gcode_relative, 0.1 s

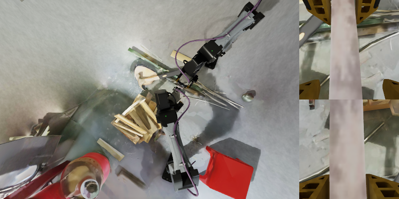R 147 -64 162, 13 57 -81, 97 -22 0, 35. L 163 35 179, -19 -62 -76, -97 26 3, 68. Camera 233 219 1007, 6 -15 -99, -92 -39 0

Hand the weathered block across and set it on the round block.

T1 G91 G1 X0.0 Y0.0 Z0.0 A0.0 B0.0 C0.0 S0.0
T2 G91 G1 X-0.1 Y0.4 Z0.3 A0.1 B0.1 C0.0 S69.2
